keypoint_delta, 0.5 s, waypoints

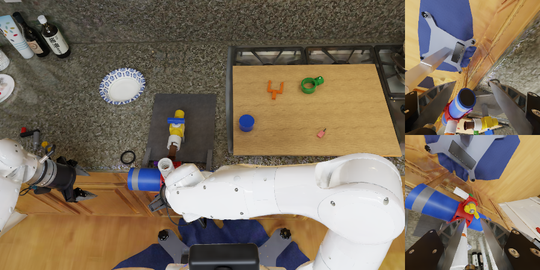R -155 867 287, -31 91 28, -82 -10 -56, 29. L -417 921 342, 33 94 13, -41 2 91, 72. Camera 1031, -6 87 49, 100 7 0

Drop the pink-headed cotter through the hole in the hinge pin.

R510502503508499506498498504 L573542638470505502483510498
